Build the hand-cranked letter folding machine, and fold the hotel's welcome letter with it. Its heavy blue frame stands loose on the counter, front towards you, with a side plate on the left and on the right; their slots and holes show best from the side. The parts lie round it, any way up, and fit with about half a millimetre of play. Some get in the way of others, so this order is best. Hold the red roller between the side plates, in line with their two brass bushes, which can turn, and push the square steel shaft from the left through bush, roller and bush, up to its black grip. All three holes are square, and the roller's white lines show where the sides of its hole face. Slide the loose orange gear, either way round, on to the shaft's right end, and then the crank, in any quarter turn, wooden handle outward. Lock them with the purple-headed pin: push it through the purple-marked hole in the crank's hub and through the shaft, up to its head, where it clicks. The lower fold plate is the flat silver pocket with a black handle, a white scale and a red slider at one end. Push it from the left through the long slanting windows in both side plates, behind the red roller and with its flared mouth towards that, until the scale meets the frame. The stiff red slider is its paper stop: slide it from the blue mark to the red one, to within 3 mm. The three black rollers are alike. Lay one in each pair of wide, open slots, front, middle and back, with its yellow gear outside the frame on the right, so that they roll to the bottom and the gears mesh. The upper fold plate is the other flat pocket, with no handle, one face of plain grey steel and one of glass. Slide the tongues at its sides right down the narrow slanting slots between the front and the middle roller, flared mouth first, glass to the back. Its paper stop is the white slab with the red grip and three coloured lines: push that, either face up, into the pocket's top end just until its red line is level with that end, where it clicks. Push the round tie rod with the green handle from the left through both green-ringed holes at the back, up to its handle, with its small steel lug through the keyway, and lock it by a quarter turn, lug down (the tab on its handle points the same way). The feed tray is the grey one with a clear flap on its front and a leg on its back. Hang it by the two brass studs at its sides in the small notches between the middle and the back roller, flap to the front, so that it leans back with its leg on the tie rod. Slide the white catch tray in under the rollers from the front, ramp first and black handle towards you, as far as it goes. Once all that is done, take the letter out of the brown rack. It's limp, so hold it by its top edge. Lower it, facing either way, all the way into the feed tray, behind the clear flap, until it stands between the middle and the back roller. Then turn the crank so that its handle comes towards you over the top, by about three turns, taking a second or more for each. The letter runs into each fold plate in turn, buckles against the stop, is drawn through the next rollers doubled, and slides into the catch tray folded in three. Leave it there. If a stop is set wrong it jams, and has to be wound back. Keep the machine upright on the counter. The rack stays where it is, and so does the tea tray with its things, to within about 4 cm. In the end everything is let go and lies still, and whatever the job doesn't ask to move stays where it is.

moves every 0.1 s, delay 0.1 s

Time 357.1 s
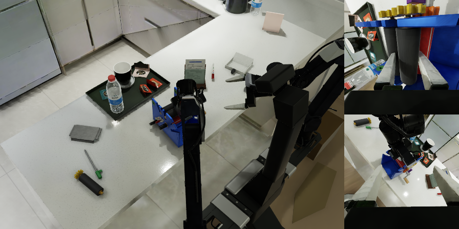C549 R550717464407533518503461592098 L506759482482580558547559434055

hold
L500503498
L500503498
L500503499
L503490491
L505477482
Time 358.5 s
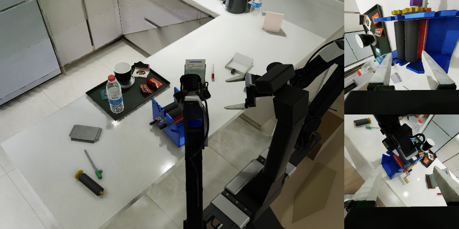C549 R550717464407533518503461592098 L508745474482579559546560435056

L500502499
hold
hold
R499501508494501500500 L498486498500494497500
R498502516487503500500 L496471496500489494500
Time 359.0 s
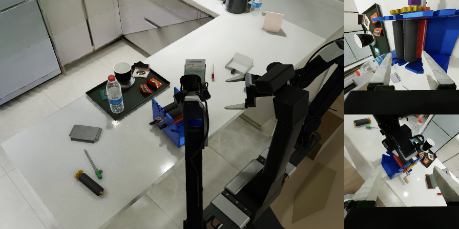C549 R549717464407533516503462593098 L508746473481580557548558435056

R499502519489505500500 L496466500502490495500
R498501520488505500500 L486478494503489494500
R497503521485504500500 L477495483502487493500
R498502519489504500500 L477504482499490495500
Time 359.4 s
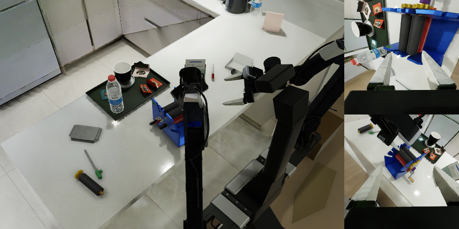C549 R549718469408536513507480598098 L505738471479581555563554444056

R498502519489505500500 L476506482499490494500
R497502520486505500500 L475506480500487492500
R498502519489504499500 L476504482500489494500
R498503519489504499500 L475504482501489494500
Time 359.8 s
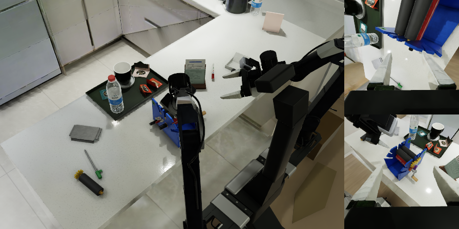C549 R548719476408538511512498599098 L496741463478584550576547454056

R497502520486505500500 L474506480501487493500
R498502519489504500500 L476505481500489494500
R498503519489504500500 L476505481500489494500
R498503520486505500500 L473505480501487493500
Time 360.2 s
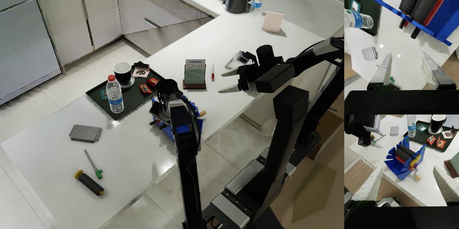C549 R547720482409540509516515598098 L487744455478586546586539467056

R498503518488504500500 L476504482501489494500
R499501511495502500500 L476505482501488494500
R500500505 L474506480501487493500
L476504482500489494500
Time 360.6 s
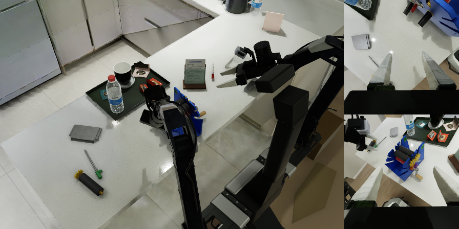C549 R546721487409541507519527594098 L479747448479588543593531482056

L475504481500488494500
L474505480501487493500
L477505481500489494500
L476505481500488494500
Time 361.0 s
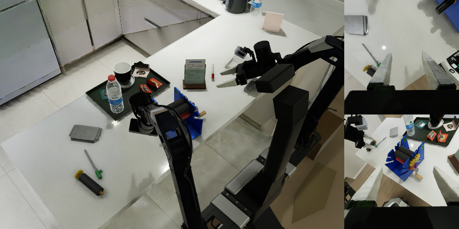C549 R546721487409541507519527594098 L469749441480590540597523498056

L474506480501487493500
L476506482500489494500
L476507480500488494500
L475508479500487492500
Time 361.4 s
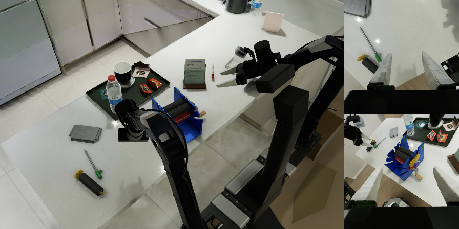C549 R546721487409541507520527594098 L460752433482591536598513516056

L477505482500489494500
L475506481500488494500
L473506481501487493500
L475505482500488494500
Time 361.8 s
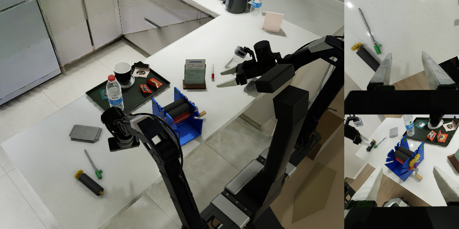C549 R546721487409541507520527594098 L450755425486593533595503532056

L475506482500488494500
L474506481501487493500
L476505483501489495500
L475506481501488494500
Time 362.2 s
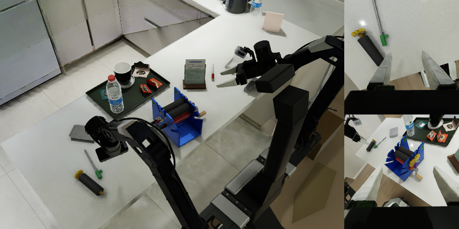C549 R546721487409541507520527594098 L442757419488594531589496545056

L473506480501487493500
L475505482500489494500
L475505482500488494500
L476505484501488494500
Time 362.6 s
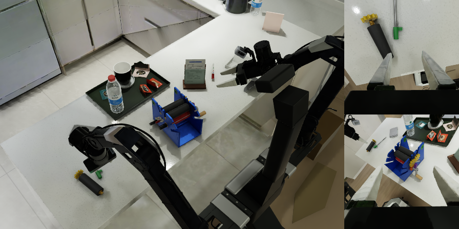C549 R546721487409541507520527594098 L433760411493595529579487560056

L476505483501489495500
L485503489500494497500
L488501492501495498500
L488501493501495498500
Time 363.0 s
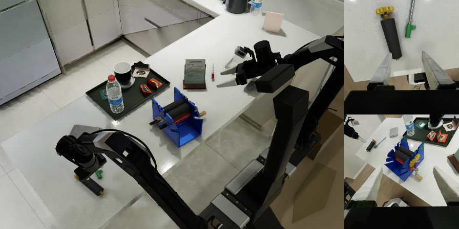C549 R546721487409541507520527594098 L427762406495596528571484568056

L487501491501494498500
L488502492501495498500
L491501494501496498500
L492501495501496498500
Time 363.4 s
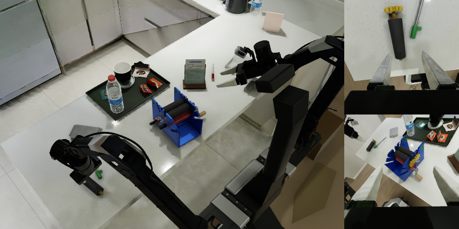C549 R546721487409541507520527594098 L423763403497596528566481573056

L492500495500497499500
L492500495500497499500
L492500496501497499500
L494500497
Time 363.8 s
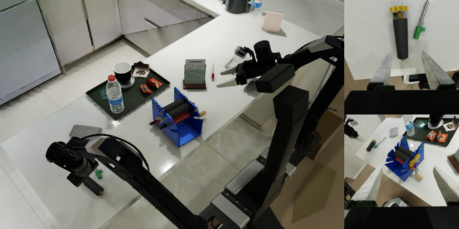C549 R546721487409541507520527594098 L421764402498596528563480575056

L496499498
L498499500
L498498500
L498499500
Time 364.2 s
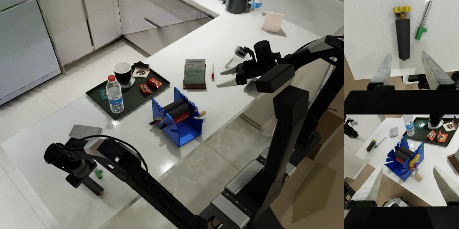C549 R546721487409541507520527594098 L420764401498596528562479576056

L498499500
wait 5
L501515502
L501528505
L504533505
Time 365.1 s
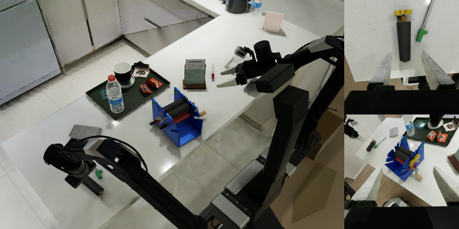C549 R546721487409541507520527594098 L419767402496596529562479576056

L505530505
L504523506
L503518505
L503515504
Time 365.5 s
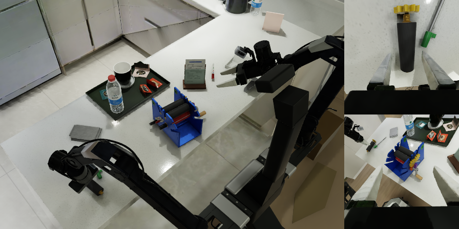C549 R546721487409541507520527594098 L420777403497596529561479576056

L503511503
L503509503
L502508504
L502508504
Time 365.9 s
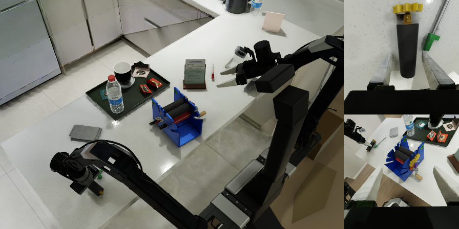C549 R546721487409541507520527594098 L420780404497596529561479576056

L503509504
L503509503
L503507503
L502504502
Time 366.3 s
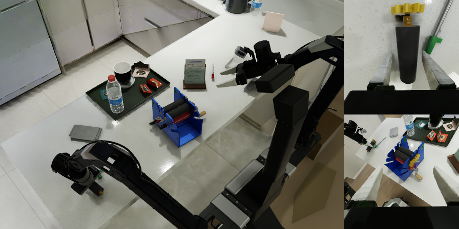C549 R546721487409541507520527594098 L420783405498596529561478576056

L502501502
L502500502
L502500502
L502500502
hold
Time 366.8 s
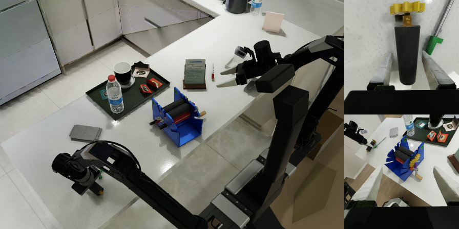C549 R546721487409541507520527594098 L420784405498596529561478576056

hold
hold
hold
L500500500500499500465
L500500500500499500465
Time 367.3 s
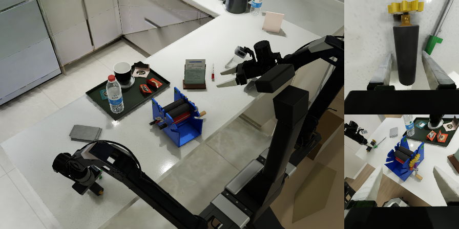C549 R546721487409541507520527594098 L421784405498596529561478576049

L500501500500500500480
L500500500500500500487
L500500500500500500487
L500500500500500500487
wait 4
L502477501500501501490
L504454503
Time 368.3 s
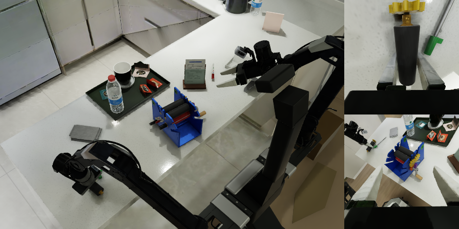C549 R546721487409541507520527594098 L421783405499596527561479577036

L512452511501507506490
L516461519503511513490
L524476518502511510490
L531486515501512507490
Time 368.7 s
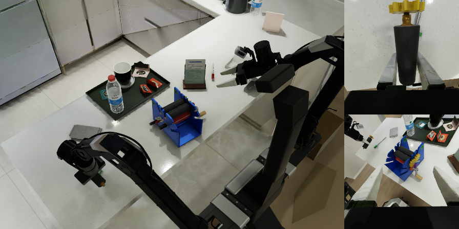C549 R546721487409541507520527594098 L429770410494596528571484569036

L529487515501512509490
L524485514502511509490
L525483517502512509490
L527484517502512510490
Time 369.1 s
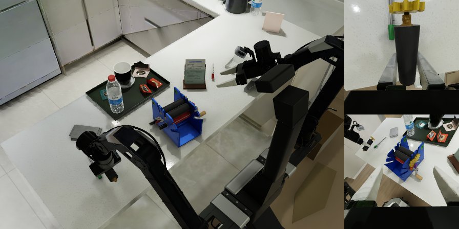C549 R546721487409541507520527594098 L440767414489595529582492557036

L525485516502511509490
L526484517502511509490
L526484517502512511490
L525484517502511509490
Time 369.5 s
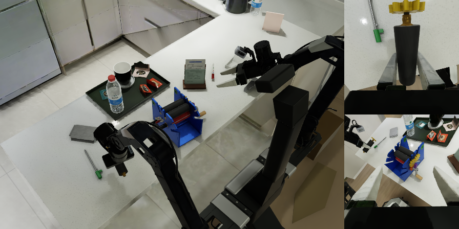C549 R546721487409541507520527594098 L450763420482593531590503543036

L526484517502511509490
L526484518502512510490
L525485517503512509490
L526484518503512509490
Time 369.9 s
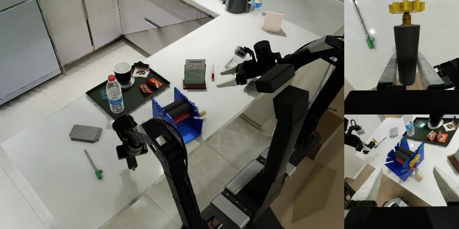C549 R546721487409541507520527594098 L462760426478591535595512528036

L527483518502512510490
L525484518503511509490
L525483519504511509490
L527483519503512510490
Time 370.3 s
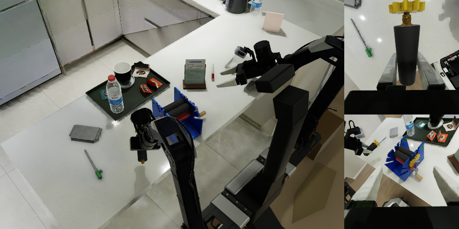C549 R546721487409541507520527594098 L472756431473588538596523514036

L526484518503512508490
L526484519503512508490
L527483519503512510490
L526483518503511509490
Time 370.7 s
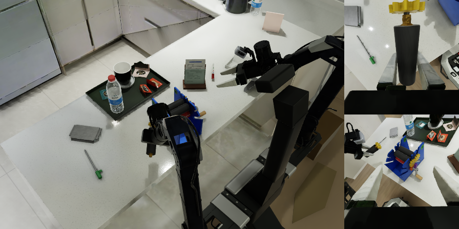C549 R546721487409541507520527594098 L481753436471586542595532500036

L527482519504511508490
L527481520504512509490
L526482520504511508490
L526481521504511508490
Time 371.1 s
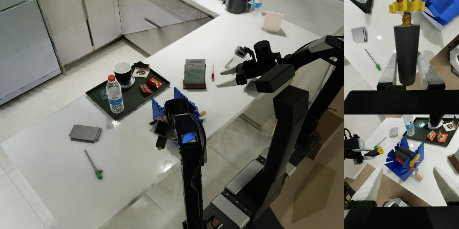C549 R546721487409541507520527594098 L492750441469583547589543485036

L528481522503512509490
L526484519503511507490
L528484519503511507490
L528482520503511509490
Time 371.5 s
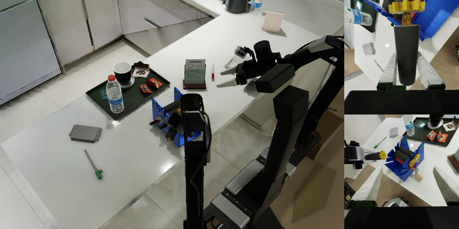C549 R546721487409541507520527594098 L503745447468579552581552471036

L527483520504511508490
L528485519504512508490
L529485520503512509490
L525487518504510506490
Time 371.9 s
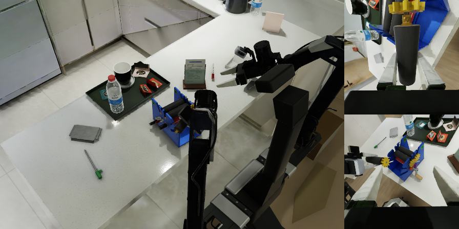C549 R546721487409541507520527594098 L515742454468574559566562457036

L519502515504511507490
L513514512503513509490
L508514506502508506490
L504515502501505504490
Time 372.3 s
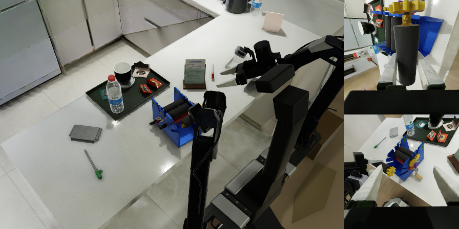C549 R546721487409541507520527594098 L521745457470570564553568450036

L501510504503505504490
L499510504503504503490
L499510503502503502490
L499506503503503502490
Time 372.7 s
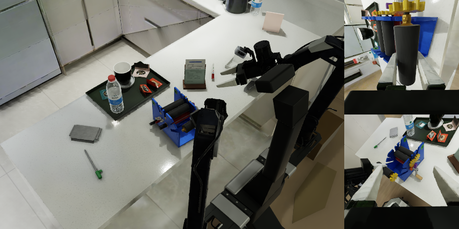C549 R546721487409541507520527594098 L522752457471569566545571446036

L499503504503502501490
L498502504503501501490
L497501504503501501490
L497501504503501501490
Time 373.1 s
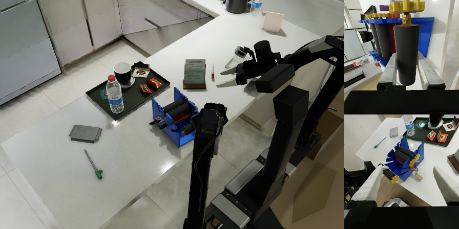C549 R546721487409541507520527594098 L522757457472568568541572444036

L498501504502502501490
L498499504
L498496504
L497493505503499500490
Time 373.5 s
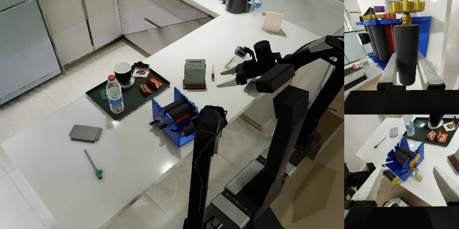C549 R546721487409541507520527594098 L522759457473568568539572443036

L498492505503499500490
L498492505503499500490
L498492505503499500490
L498493505503499499490
L498495503
L499496502
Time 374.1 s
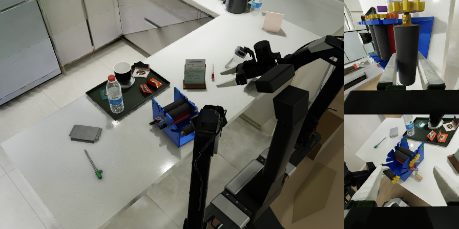C549 R546721487409541507520527594098 L521758458472567569539573445036

L501498501
hold
hold
hold
